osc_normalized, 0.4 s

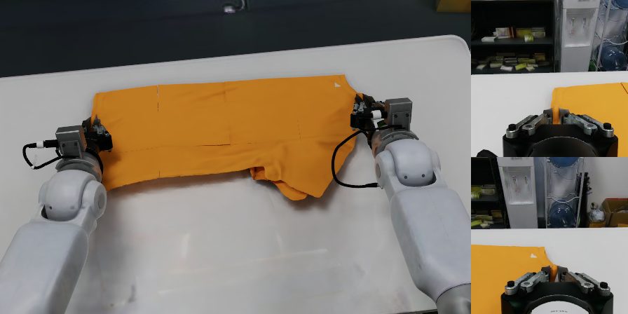R 784 -358 28, 85 -2 -53, -3 -100 -1, 11. L 797 188 27, 85 -2 -53, -2 -100 0, 10. Camera 99 -14 1076, 48 -6 -87, -12 -99 0

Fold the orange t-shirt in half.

[-0.001, 0.003, -0.006, 0.000, 0.000, 0.000, 1.00, -0.002, -0.001, -0.007, 0.000, 0.000, 0.000, 0.99]
